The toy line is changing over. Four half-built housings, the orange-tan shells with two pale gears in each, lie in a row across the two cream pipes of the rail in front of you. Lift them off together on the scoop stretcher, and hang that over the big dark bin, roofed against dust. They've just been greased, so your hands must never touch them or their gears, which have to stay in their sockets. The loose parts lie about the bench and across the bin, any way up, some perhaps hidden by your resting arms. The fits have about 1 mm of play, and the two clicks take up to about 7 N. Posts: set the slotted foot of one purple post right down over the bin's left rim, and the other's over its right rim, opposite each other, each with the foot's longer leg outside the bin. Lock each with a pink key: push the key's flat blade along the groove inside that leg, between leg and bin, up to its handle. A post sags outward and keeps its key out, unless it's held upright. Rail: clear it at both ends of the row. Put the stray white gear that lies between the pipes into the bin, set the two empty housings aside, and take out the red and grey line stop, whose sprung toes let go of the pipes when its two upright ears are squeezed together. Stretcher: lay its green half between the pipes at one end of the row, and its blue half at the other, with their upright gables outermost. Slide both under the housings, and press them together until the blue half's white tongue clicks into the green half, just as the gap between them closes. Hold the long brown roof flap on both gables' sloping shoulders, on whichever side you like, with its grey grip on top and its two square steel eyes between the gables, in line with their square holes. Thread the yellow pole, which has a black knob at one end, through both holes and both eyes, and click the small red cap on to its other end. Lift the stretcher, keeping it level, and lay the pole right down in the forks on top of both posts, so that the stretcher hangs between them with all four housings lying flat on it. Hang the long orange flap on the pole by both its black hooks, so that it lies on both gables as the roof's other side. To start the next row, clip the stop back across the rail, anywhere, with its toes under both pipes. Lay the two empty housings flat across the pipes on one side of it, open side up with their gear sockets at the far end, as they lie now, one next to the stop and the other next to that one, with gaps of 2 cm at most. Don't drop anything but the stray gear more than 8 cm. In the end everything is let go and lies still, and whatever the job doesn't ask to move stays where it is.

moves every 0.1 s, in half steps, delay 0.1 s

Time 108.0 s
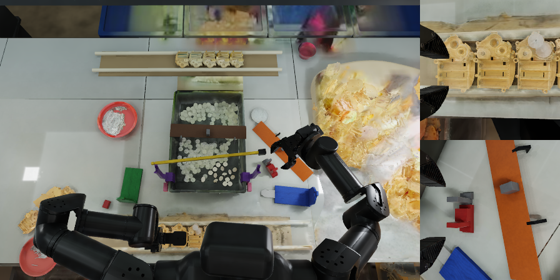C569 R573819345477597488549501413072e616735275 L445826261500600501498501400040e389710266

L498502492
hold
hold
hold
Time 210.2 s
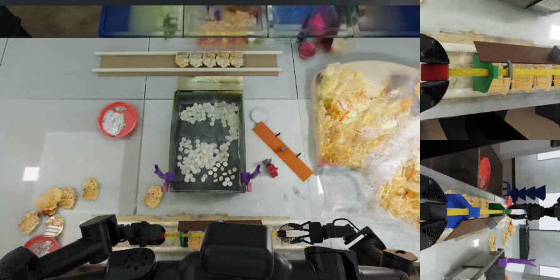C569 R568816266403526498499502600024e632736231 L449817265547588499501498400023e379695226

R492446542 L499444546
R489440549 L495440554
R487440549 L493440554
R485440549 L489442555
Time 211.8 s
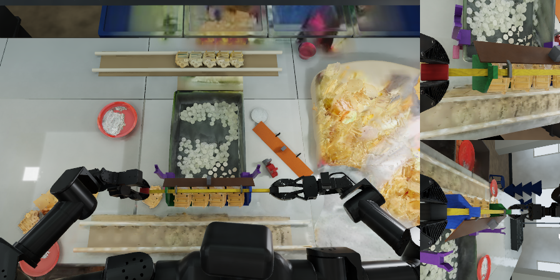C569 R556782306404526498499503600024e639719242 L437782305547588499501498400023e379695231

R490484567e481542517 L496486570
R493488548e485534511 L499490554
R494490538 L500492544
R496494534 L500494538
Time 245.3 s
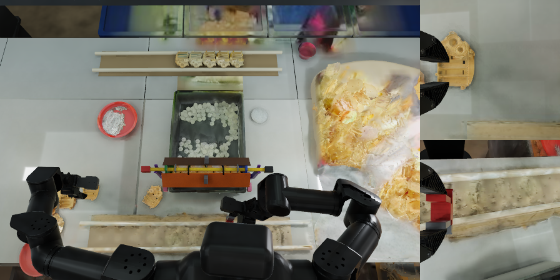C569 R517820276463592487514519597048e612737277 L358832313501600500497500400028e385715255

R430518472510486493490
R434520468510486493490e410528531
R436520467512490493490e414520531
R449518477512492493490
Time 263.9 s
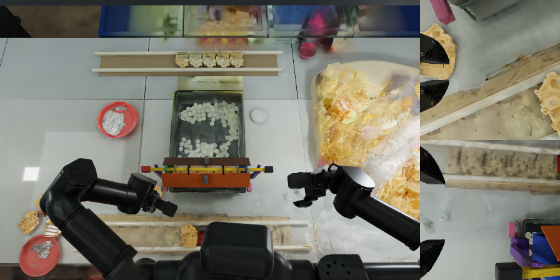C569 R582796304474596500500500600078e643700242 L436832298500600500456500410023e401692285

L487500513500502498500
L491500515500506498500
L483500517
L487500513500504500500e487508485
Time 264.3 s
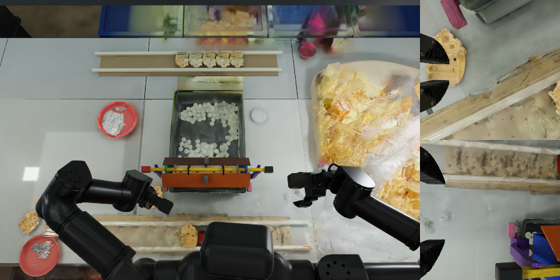C569 R582796304474596500500500600078e643700242 L433832302500600500453500412023e399692283

L491500511e483510483
L494500508
L496500508500502500500
L494500508
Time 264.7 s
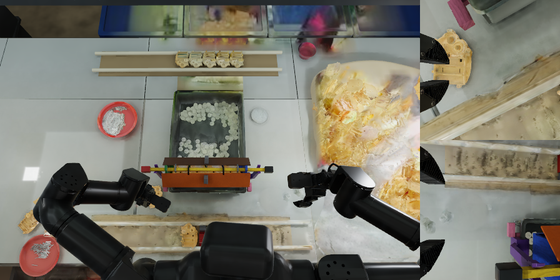C569 R582796304474596500500500600078e643700242 L431832304500600500452500412023e397693281

L492500508e487510485
L496500506500502500500e485512483
hold
hold
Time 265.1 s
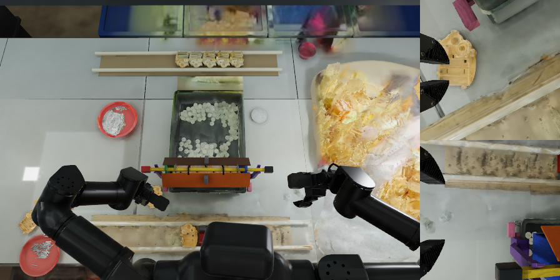C569 R582796304474596500500500600078e643700242 L429832305499600500450500413023e395694279

hold
hold
L500504498
L500508498
L500512500
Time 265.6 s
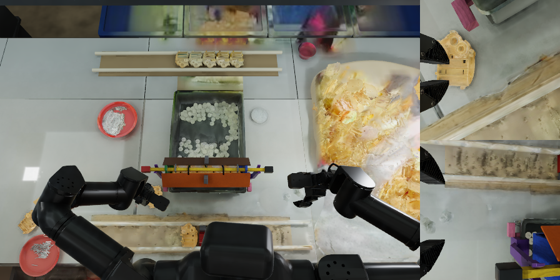C569 R582796304474596500500500600078e643700242 L429833305499600500450500413023e395695279

L502512502
L502510500e496514496
L502510500e496514492
L500512500
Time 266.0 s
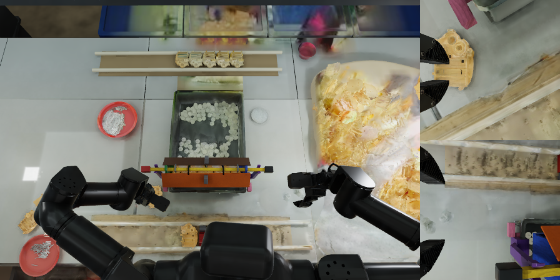C569 R582796304474596500500500600078e643700242 L430835305500600500450500413023e395697279

L500512500
L500510500
L502510500
L500510502
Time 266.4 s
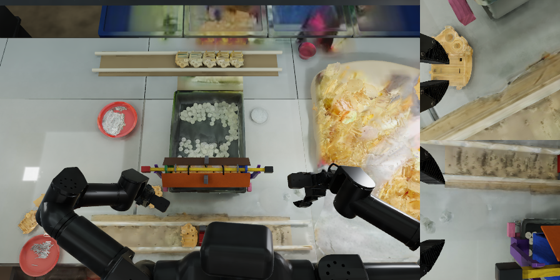C569 R582796304474596500500500600078e643700242 L429837305500600500450500413023e395699279

L500512502
L502512502
L502510500
L502510500
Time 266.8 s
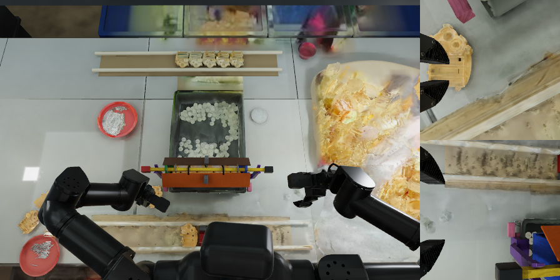C569 R582796304474596500500500600078e643700242 L429839305499600500451500413023e396701280

L502510502
L504512502
L502512502
L502512500
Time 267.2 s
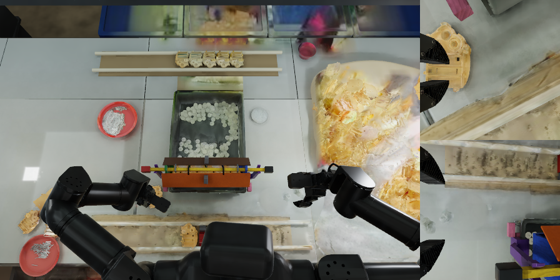C569 R582796304474596500500500600078e643700242 L429841305499600500451500413023e397702281

L502510500
L502510500
L502510502
L502506502
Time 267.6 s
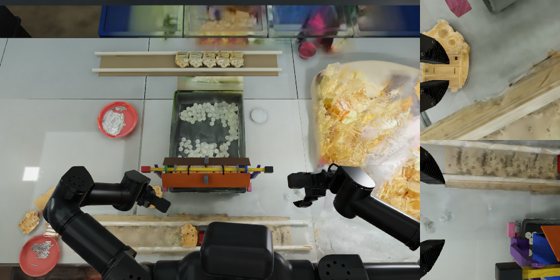C569 R582796304474596500500500600078e643700242 L429843305499600500451500413023e398703281

hold
hold
hold
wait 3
L500500500500500500477
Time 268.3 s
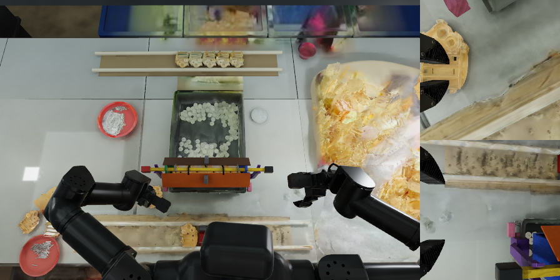C569 R582796304474596500500500600078e643700242 L429844305500600500450500413023e398704282

L500500500500500500477
L500500500500500500485
L500500500500500500485
L500500500500500500485
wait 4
L502476498
L502450496
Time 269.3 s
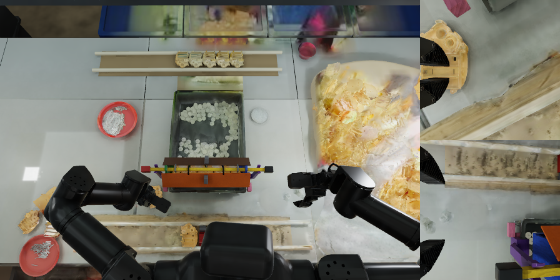C569 R582796304474596500500500600078e643700242 L430843305500600500450500413016e398703281

L513452473500490500490
L523468449500482500490
L527482444500484498490
L527488446500484498490
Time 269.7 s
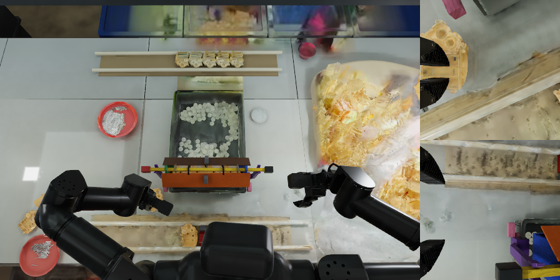C569 R582796304474596500500500600078e643700242 L433836298499600500457500410016e394700277

L529494440500480500490
L536496428498480498490
L525498451498488498490
L525498453500486500490
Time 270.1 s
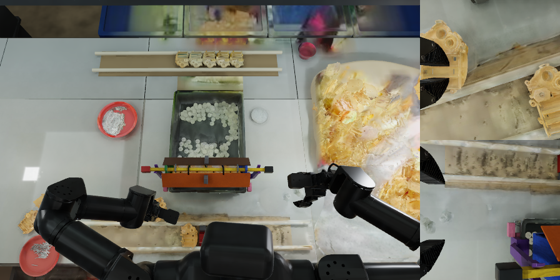C569 R582796304474596500500500600078e643700242 L438834287500600500469500405016e392703274

L529496446502482500490
L538496426498480498490
L523498453498486498490
L526498455498488498490
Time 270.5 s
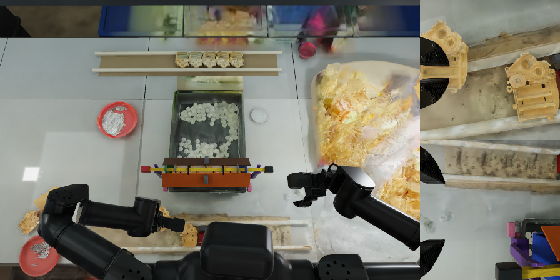C569 R582796304474596500500500600078e643700242 L443834277500600500481500402016e392709272

L523496453500484500490
L527496444498486500490
L522498459500488500490
L513498477500494498490
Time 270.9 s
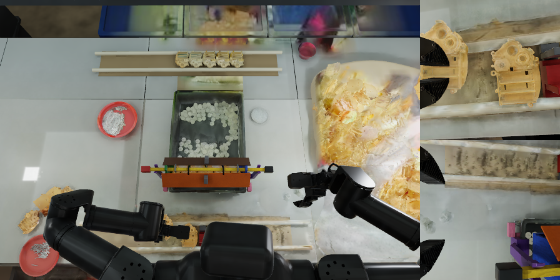C569 R582796304474596500500500600078e643700242 L447834268499600500491500400016e392716270

L511498481500494498490
L507498482500492500490
L509498477500494500490
L507500484500496500490
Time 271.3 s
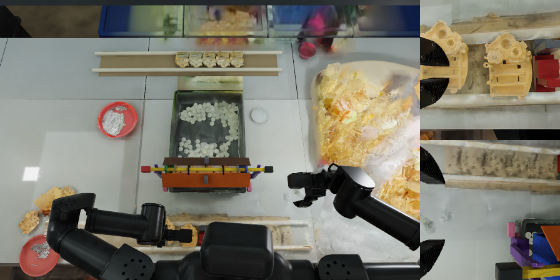C569 R582796304474596500500500600078e643700242 L450833264500600501495501400016e392719268

L505500486
L503498490500496500490
L505498490
L505498488500496500490e506504508
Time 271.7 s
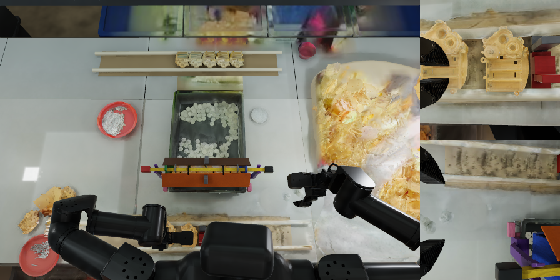C569 R582796304474596500500500600078e643700242 L451833262500600501498501400016e392721267

L503500488e507502510
L502500496
hold
hold
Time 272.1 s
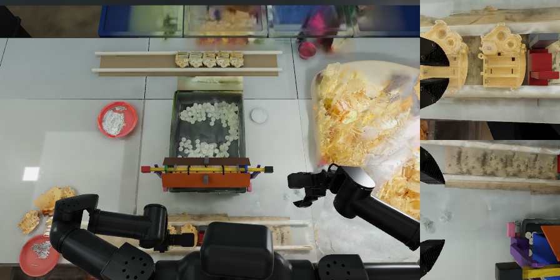C569 R582796304474596500500500600078e643700242 L452833260500600501500501400016e393722268

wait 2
L500508500
L502514500
L504516498
L502510498
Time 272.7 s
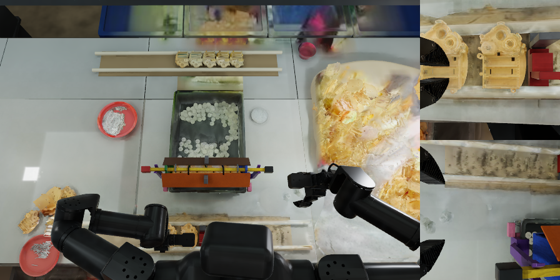C569 R582796304474596500500500600078e643700242 L452835260500600501499501400016e394723268

L502508500498500502490
L504510500e511506513
L504510502
L502510500
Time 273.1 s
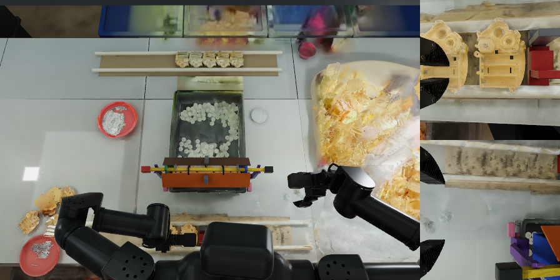C569 R582796304474596500500500600078e643700242 L453837260499600500499500400016e396724270

L502510500
L502506500
hold
hold
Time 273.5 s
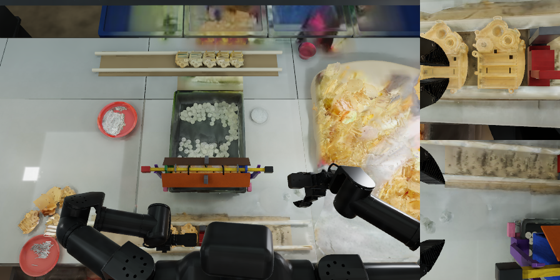C569 R582796304474596500500500600078e643700242 L453838260499600500499500400016e396725271

hold
L500500500500500500514
L500500500500500500508
L500500500500500500506
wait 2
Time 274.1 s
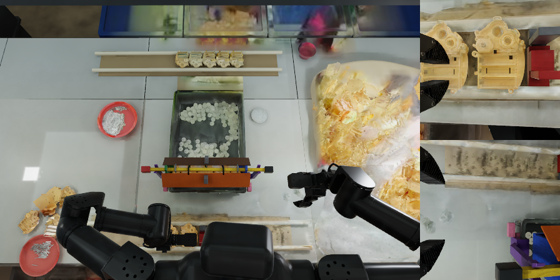C569 R582796304474596500500500600078e643700242 L453838260499600500499500400023e396724270

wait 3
L498474500
L494450502
L475434515
L453432525
L449434517
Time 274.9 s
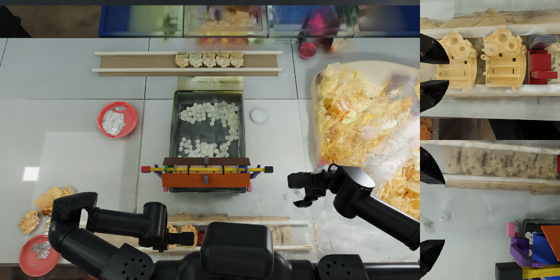C569 R582796304474596500500500600078e643700242 L450828261499600500499500400023e392718267

L460436506
L480462503
L494486502e496484496
Le502494508
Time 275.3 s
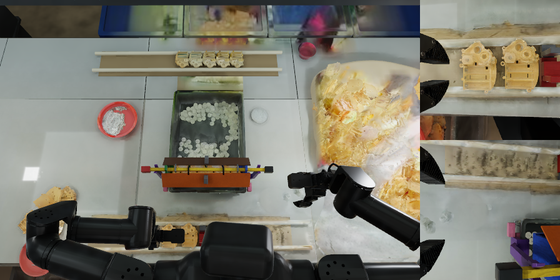C569 R582796304474596500500500600078e643700242 L443819262499600500499500400023e385708259

hold
hold
hold
hold
